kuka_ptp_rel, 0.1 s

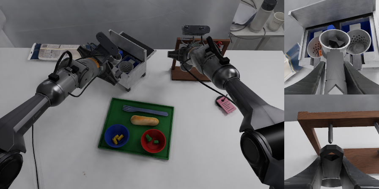R joints 32 122 -101 -21 36 33, 566 -181 157, 69 -1 -72, -6 -100 -5, 20. L joints -22 112 -90 12 24 16, 523 104 168, 73 -19 -66, -56 -72 -41, 20. Camera 39 -18 722, 54 0 -84, 0 -100 0

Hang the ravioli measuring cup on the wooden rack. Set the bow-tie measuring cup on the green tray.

R: PTP_REL {A1 -0.07, A2 0.47, A3 -0.74, A4 0.14, A5 0.14, A6 -0.25}
R: GRIP(0.0)
L: PTP_REL {A1 -0.72, A2 1.21, A3 -2.10, A4 2.95, A5 2.95, A6 1.74}
L: GRIP(0.0)
